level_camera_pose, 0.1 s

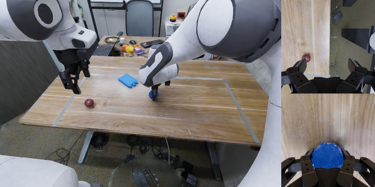R 75 620 567, 0 100 0, -9 0 -100, 52. L -219 326 362, -1 100 0, -9 0 -100, 85. Camera 641, -1 73 69, 100 2 0
R519655392500600500491500400052 L445581341499600500491500400085

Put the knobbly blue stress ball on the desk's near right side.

R519655392500600500491500400011
